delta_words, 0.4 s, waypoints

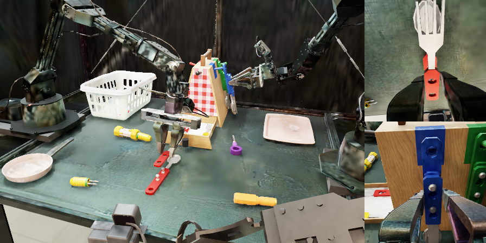R 176 286 1008, -94 22 26, 27 1 96, 21. L -40 372 673, -8 97 -21, 93 0 -36, 19. Camera 432, 0 40 92, 100 0 0

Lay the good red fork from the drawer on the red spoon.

R tipaway 0 close 21 L left 4 down 4 near 15 tipnear 1 ccw 1 tipright 1 close 19
